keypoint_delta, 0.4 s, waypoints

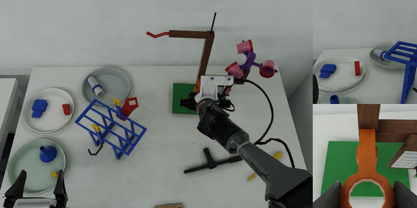R 140 747 453, 4 69 72, 100 0 -5, 44. L -294 713 195, -2 8 100, 100 2 2, 89. Camera 912, 0 87 50, 100 0 0

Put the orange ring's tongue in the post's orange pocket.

R499513499510500499488500500 L500500500500500500500500500
